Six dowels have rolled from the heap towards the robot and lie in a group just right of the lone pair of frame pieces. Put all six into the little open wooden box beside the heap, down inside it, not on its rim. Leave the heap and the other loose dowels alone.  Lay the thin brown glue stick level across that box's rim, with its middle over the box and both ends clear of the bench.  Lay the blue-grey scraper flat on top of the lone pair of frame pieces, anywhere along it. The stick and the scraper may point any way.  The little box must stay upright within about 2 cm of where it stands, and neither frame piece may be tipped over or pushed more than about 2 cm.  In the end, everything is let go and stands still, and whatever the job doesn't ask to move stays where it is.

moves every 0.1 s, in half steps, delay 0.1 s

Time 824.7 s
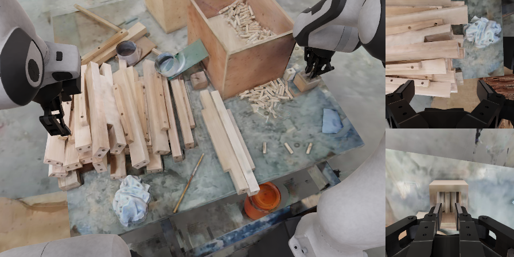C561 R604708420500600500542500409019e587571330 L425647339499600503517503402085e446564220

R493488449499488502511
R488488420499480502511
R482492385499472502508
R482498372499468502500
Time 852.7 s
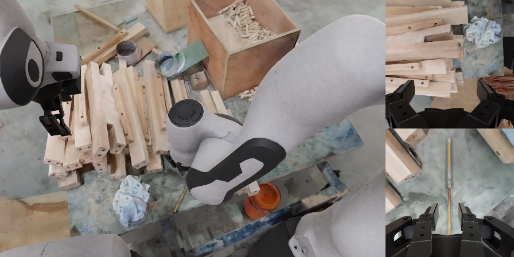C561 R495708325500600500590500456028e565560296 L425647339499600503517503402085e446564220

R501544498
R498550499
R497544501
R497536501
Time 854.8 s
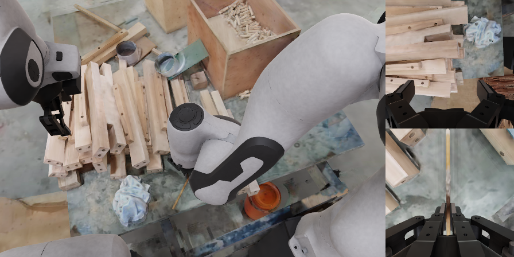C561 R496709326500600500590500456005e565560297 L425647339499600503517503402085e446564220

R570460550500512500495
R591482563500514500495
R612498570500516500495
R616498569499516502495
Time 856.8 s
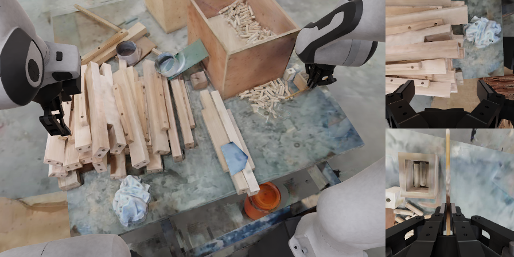C561 R602704407501600500546500411005e588565319 L425647339499600503517503402085e446564220

R512514567501508503495
R505512535
R497506510
R496502505
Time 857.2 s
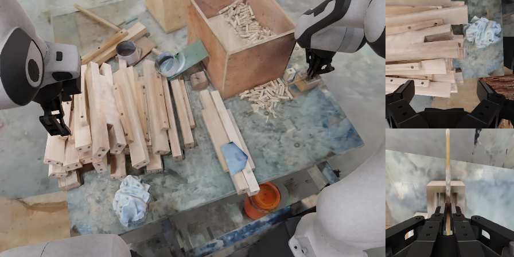C561 R605708420500600500542500409005e588571330 L425647339499600503517503402085e446564220

R497502503500502500514
R497502501500500500509
R497502501500500500507e511500499
R499496504e511498497
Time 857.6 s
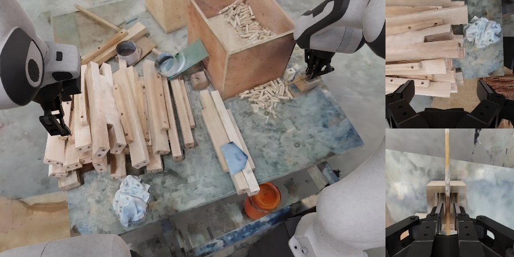C561 R605709420500600499542499409014e588572331 L425647339499600503517503402085e446564220

R499494502
R497492503
R493496502
R501500498
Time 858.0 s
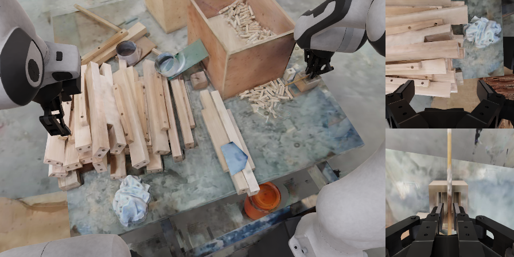C561 R604708420500600500542500409014e589572331 L425647339499600503517503402085e446564220

hold
hold
hold
hold
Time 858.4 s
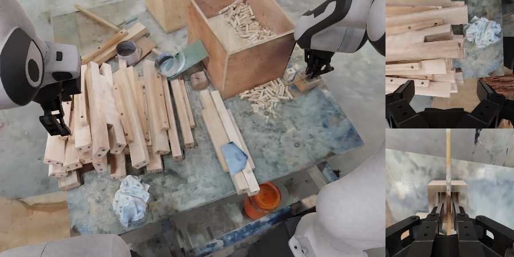C561 R604708420500600500542500409014e589572331 L425647339499600503517503402085e446564220

hold
hold
hold
R500492500
R502484501
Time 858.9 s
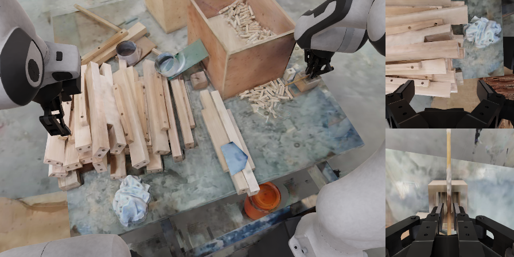C561 R605708420500600500542500409014e590571330 L425647339499600503517503402085e446564220

R503462497500500500516
R504448493500500500516
R507432485500500500540
R511428478498500499540
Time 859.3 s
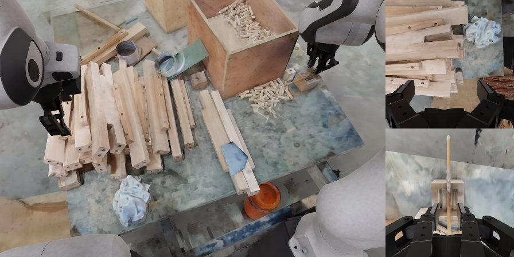C561 R605699420500600501542501409030e590568325 L425647339499600503517503402085e446564220

R514434477498500499540
R513442479500500500540
R506464487500500500534
R503478490498500499525
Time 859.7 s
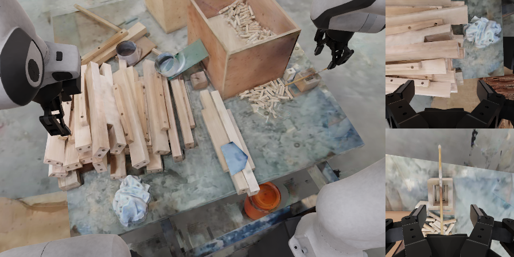C561 R608686416500600501542500409064e590563316 L425647339499600503517503402085e446564220

R501494498498500499516
R500498500500500500508
hold
hold
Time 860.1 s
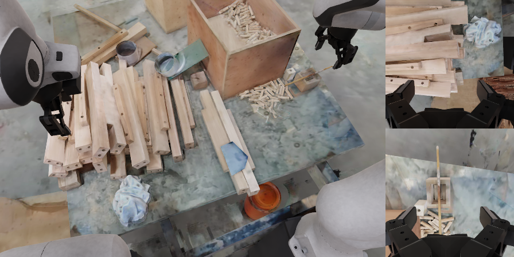C561 R608684415501600500542500409085e591562314 L425647339499600503517503402085e446564220

hold
hold
hold
hold
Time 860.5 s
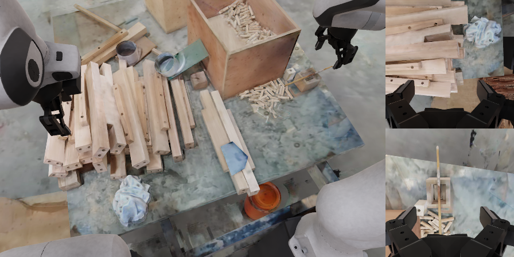C561 R608684415501600500542500409085e591562314 L425647339499600503517503402085e446564220

hold
hold
hold
hold
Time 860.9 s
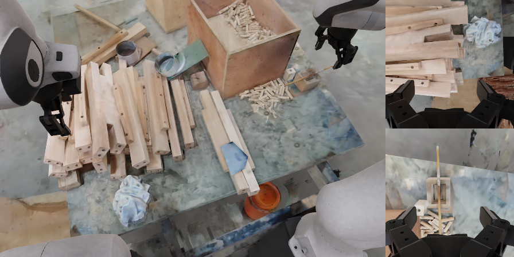C561 R608684415500600500542500409085e591562314 L425647339499600503517503402085e446564220

hold
hold
hold
hold
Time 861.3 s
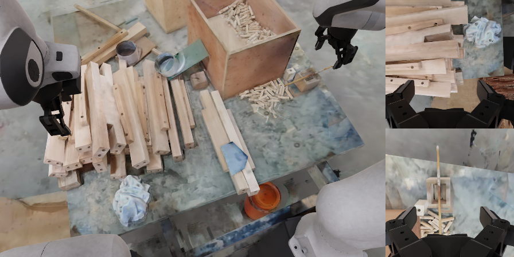C561 R608684415500600500542500409085e591562314 L425647339499600503517503402085e446564220

done
